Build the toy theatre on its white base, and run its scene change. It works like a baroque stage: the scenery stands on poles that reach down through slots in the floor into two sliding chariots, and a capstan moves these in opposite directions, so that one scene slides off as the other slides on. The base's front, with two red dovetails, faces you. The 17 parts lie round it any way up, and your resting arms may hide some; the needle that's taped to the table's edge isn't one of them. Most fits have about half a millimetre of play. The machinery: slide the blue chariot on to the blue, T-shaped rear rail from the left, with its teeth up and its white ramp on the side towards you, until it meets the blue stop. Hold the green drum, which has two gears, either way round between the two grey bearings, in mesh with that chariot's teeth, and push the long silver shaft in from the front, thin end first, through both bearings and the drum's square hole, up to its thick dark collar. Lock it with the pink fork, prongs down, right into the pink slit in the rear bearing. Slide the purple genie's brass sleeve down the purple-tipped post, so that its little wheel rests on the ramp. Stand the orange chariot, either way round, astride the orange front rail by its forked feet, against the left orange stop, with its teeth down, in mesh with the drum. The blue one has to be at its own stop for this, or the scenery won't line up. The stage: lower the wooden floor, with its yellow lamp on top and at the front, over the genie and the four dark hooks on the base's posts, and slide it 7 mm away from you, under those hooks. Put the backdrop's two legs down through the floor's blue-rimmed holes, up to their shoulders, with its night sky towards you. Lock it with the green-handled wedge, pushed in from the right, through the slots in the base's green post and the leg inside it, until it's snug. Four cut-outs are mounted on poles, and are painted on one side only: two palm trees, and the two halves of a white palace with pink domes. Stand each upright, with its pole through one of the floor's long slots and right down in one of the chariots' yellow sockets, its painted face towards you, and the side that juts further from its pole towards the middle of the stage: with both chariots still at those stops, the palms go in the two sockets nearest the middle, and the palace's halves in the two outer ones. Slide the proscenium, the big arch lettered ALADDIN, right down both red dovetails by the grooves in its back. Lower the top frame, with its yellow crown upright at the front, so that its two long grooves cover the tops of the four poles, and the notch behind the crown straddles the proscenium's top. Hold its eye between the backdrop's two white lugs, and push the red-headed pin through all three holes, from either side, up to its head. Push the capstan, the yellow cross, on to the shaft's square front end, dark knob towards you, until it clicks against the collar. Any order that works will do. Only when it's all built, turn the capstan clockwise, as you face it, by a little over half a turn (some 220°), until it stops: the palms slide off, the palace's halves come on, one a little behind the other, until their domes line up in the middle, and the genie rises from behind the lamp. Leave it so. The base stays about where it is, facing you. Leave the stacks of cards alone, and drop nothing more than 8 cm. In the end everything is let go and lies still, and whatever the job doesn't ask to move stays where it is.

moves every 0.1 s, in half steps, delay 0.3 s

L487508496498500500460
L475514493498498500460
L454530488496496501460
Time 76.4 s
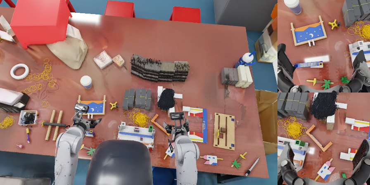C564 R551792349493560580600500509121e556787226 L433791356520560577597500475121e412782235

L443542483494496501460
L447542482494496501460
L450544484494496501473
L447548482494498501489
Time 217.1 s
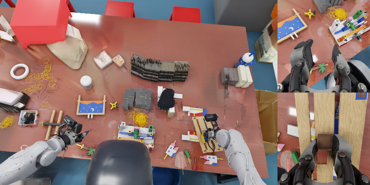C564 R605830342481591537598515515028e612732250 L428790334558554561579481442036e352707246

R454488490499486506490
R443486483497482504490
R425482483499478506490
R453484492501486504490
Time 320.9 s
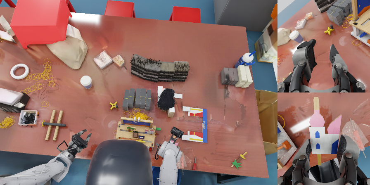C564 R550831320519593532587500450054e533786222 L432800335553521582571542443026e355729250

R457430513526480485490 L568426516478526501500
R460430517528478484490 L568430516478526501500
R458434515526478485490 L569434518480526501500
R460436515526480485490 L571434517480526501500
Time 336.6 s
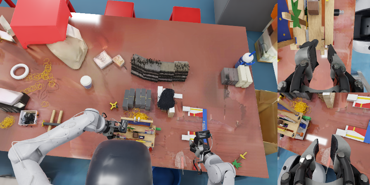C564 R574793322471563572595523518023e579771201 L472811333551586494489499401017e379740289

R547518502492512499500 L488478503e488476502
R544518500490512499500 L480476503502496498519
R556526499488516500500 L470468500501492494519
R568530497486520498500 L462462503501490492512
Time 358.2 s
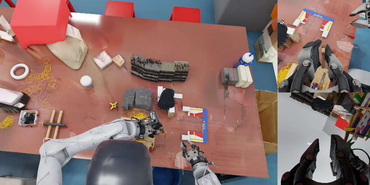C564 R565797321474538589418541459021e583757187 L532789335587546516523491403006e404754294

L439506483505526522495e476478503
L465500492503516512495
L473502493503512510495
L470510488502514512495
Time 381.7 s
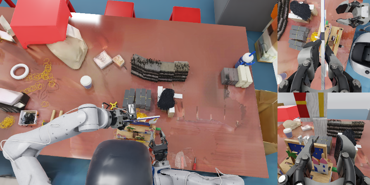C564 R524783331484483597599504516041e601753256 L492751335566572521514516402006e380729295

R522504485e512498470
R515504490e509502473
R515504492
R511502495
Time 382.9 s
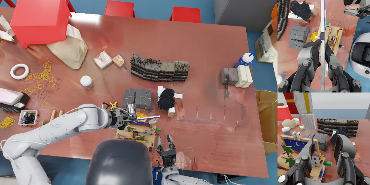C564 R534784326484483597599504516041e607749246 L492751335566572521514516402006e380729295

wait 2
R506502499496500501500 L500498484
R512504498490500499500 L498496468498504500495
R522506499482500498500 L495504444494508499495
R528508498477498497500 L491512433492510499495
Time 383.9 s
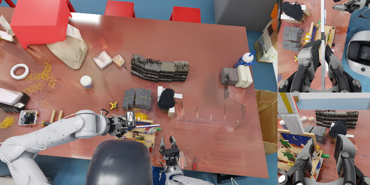C564 R538786325484497599598505516041e611743242 L491752324568572516509513401006e377729291

R532510496479500497500 L495564474490512499495
R532514498477500497500 L497574492492512499495
R534516498475498497500 L497582504490508499495e506540485
R536514497477498497500 L498578512490508499495e513542490
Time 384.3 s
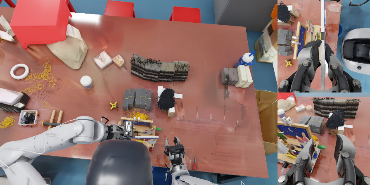C564 R544789324482514597598506517041e614733237 L490760315570571505499508400006e373732287

R536512497479498497500 L501574522490506499495
R534514498477498497500 L502572528492506499495
R524506501488500498500 L502546516494504501495
R527510503486500498500 L502540514
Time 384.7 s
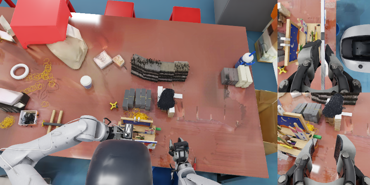C564 R550794323480531593598508518041e616726231 L490774316571570497492504400006e374739284

R528522496478498499500 L502540516498502498495
R534516500479500497500 L500546514
R532516502483500496500 L501532508
R526514501486500498500 L502518500
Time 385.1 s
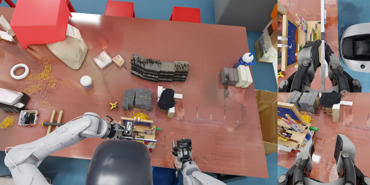C564 R554797322479542588598509519041e616721228 L490782320571570493489502401006e377742285

R522514501488500498500 L500512498
R518510502492500497500 L500510498
R514508502492500499500 L500510498
R510506501 L502506498
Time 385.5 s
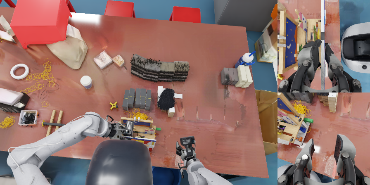C564 R559801321479555581598510518041e616718224 L490789322572569492489501401006e378744285

R510504503496500499500 L501506496
R512508500494500499500 L500504498
R512508502492500499500 L500504498
R510506501 L500504498
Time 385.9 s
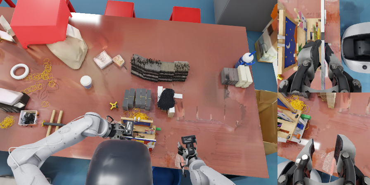C564 R561803321480559578598510518041e616717224 L490789322572569492489501401006e378745285

R506500503 L500504498
L500504498
hold
hold
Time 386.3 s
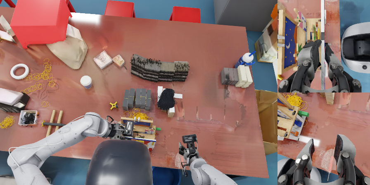C564 R563804321480563575598510518041e616717224 L490789322572569492488501401006e378745285

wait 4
L500506500
L500514500
L500518500
L500518500
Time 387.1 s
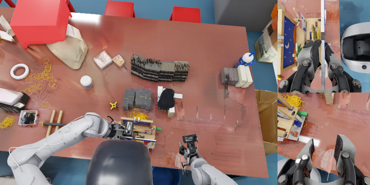C564 R564804321480563575598510518041e616717224 L490790322571570492489500401006e378745285

L500518500
L500518500
L498514500
L496514499
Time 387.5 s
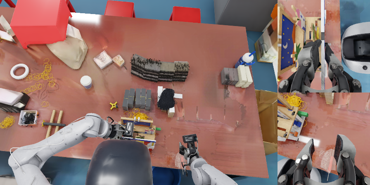C564 R564804321480563575598510518041e616717224 L490793322572569492489500401006e379746284

L498508500
L500506500
L500506500
L500510500
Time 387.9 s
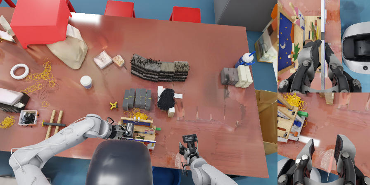C564 R564804321480563575598510518041e616717224 L490795322572569492489500401006e379747284

L500512500
L500510500e501494506
L500504500e501492506
hold
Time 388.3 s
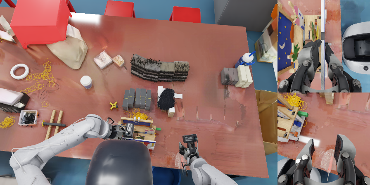C564 R564804321480563575598510518041e616717224 L490797322572569492489500401006e379747284

hold
hold
L500510500
L498518500
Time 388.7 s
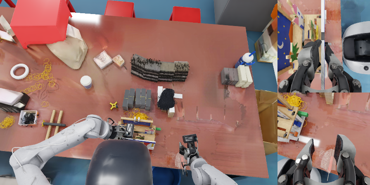C564 R564804321480563575598510518041e616717224 L490798322571569492489500401006e379747284

L498518500
L500516500
L500516500
L498516498
L498514498
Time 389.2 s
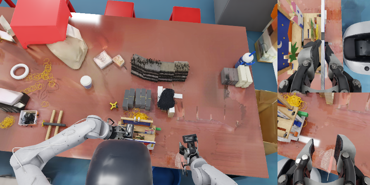C564 R564804321480563575598510518041e616717224 L490800322572569492489500401006e379747284

L500510498
L500512500500500498495
L500514500
L498510500e499496504
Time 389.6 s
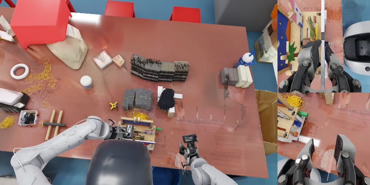C564 R564804321480563575598510518041e616717224 L490803322572569492489500401006e380748283

Le499492506
hold
hold
hold
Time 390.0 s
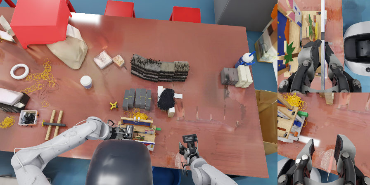C564 R564804321480563575598510518041e616717224 L490805322572569492489500401006e380749283

L500500500500500500514
L500500500500500500513
L500500500500500500510
hold
hold
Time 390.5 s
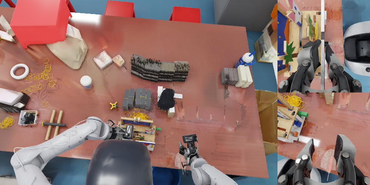C564 R564804321480563575598510518042e616717224 L490805322572569492489500401012e380748283

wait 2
L496494501
L490490501
L474476503
L462464505
L447460511499492504514
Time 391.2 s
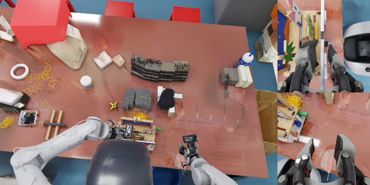C564 R564804321480563575598510518042e616717224 L490804322572568492489500401018e379747283

L439464512497488506514
L449472510499490506509
L447482513497484506500
L437488514493478509500
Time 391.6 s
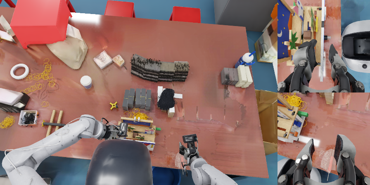C564 R564804321480563575598510518042e616717224 L481798323572569493492498400026e373743281

L433492514493480511500
L435494514493480511500
L432498517491476511500
L435500514491478509500
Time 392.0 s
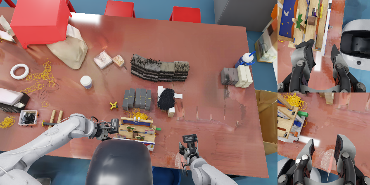C564 R564804321480563575598510518042e616717224 L471795325569573498503495400031e367737276

L435502514493478509500
L431504515493478511500
L433506512491478511500
L433510514491478511500
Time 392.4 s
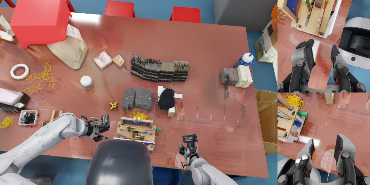C564 R564804321480563575598510518042e616717224 L456795328563578504521489403031e362731271

L430512517491476511500
L433512514493478509500
L433514512493478509500
L429518513491476511500
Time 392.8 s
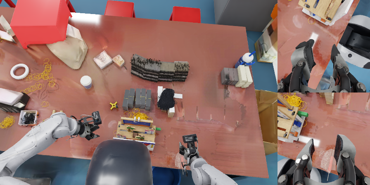C564 R564804321480563575598510518042e616717224 L443796331555583509537485408031e359726266

L431518513491478511500
L433520512491478511500
L429524513489476511500
L431524511489478509500
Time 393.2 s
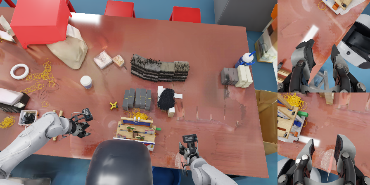C564 R564804321480563575598510518042e616717224 L431799334549586512550484415031e357723263

L431526513491478509500
L431528513491476511500
L431528511491476511500
L433530511491478509500e502516498
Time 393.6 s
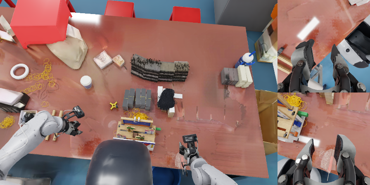C564 R564804321480563575598510518042e616717224 L417802336541590513564482425031e356722262

L431532511489478509500e504518499
L433534511491476511500
L435534512491476511500
L435538510491478509500
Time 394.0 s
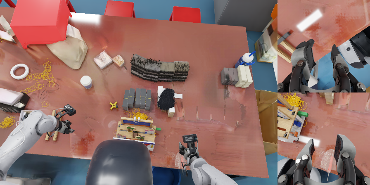C564 R564804321480563575598510518042e616717224 L402808339531594514578484439031e356723261

L435538510491478509500
L458524505495488507500
L460526505495488507500
L449534508493482509500
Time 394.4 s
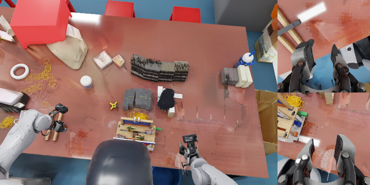C564 R564804321480563575598510518042e616717224 L390814342523596513587486452031e357725263

L435540510491478511500
L461524509495486507500
L461526509495486505500
L449536512493484507500
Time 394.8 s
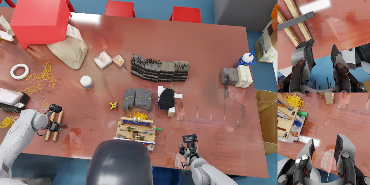C564 R564804321480563575598510518042e616717224 L380820343516598511592489463031e359728265

L437542510491480509500
L463526507495488507500
L469524506497490506500
L469528508495488505500
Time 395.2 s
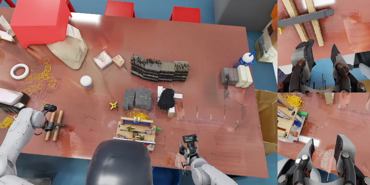C564 R564804321480563575598510518042e616717224 L369827345509599507597492477031e362732269

L467530506495488505500e523528519
L475524507497492504500
L480520503498492502500
L486514500498494502500
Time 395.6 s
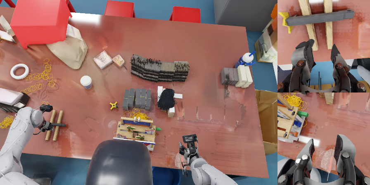C564 R564804321480563575598510518042e616717224 L361833347505600504599496485031e365736273

L486510504
L491510505498498502500
L490512501498496502500
L492510501
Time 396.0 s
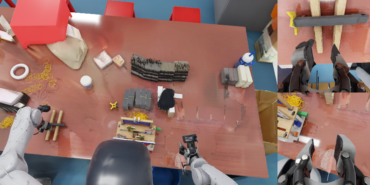C564 R564804321480563575598510518042e616717224 L358836347503600503599497490031e368739276

L490510501498496502500
L490508503
L496506502
hold
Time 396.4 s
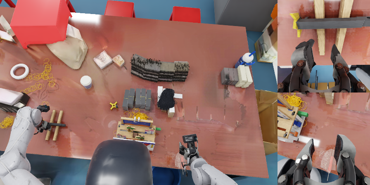C564 R564804321480563575598510518042e616717224 L356838348502600502600498492031e370741278

hold
hold
hold
L500522500
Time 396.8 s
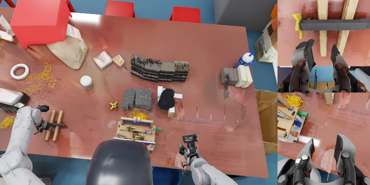C564 R564804321480563575598510518042e616717224 L355839348501600502600499493031e372742279

L500542500498500502500
L502548498
L502540500
L498528498
L498522498
L500512500
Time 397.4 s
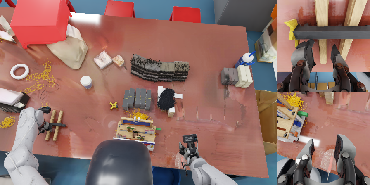C564 R564804321480563575598510518042e616717224 L355846348501600501600500493031e376745282

L500504500
L500500500500500500469
L500500500500500500469
L500500500500500500481
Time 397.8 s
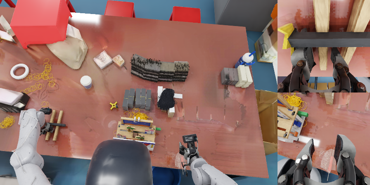C564 R564804321480563575598510518042e616717224 L355850348500600501600500493031e380747285

L500500500500500500482
L500500500500500500482
L500500500500500500482
L500488500
L500476500
L500460500
L502450498
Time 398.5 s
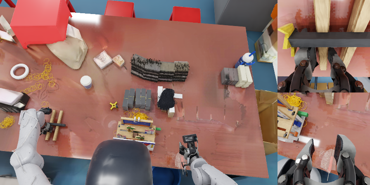C564 R564804321480563575598510518042e616717224 L355850348500600501600500493019e379746284

L502466500
L500490500
hold
hold
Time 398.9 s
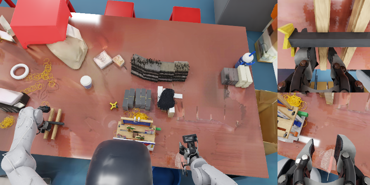C564 R564804321480563575598510518042e616717224 L355842348500600501600500493019e374743281

hold
hold
L510488497499498494490
L519474494499496490490
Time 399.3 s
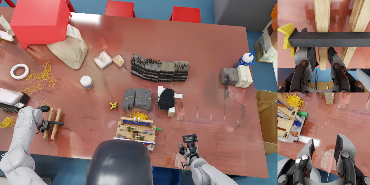C564 R564804321480563575598510518042e616717224 L355841348500600501600500493019e373742280

L533452492498492482490
L549436488497488474490
L561428486496484470490
L566430482494482470490
L572432481492480471490
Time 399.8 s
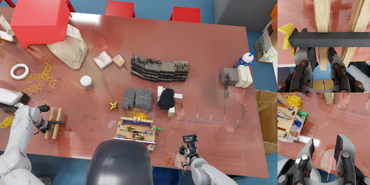C564 R564804321480563575598510518042e616717224 L359837347508600499600492496019e370740278

L576434478493478473490
L582436478495476476490
L583438473493474479490
L576450476494476485490
